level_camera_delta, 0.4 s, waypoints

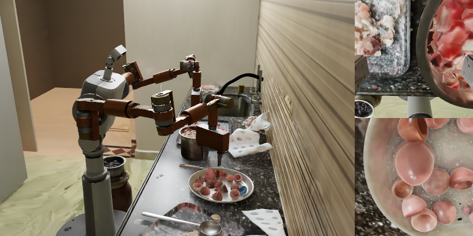R 153 710 1392, 0 100 -1, 70 -1 -72, 84. L 100 631 1732, 0 100 0, -13 0 -99, 63. Camera 817, 0 34 94, 100 0 0

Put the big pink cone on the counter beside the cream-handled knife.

R497532494501500500494 L505534496500500501466
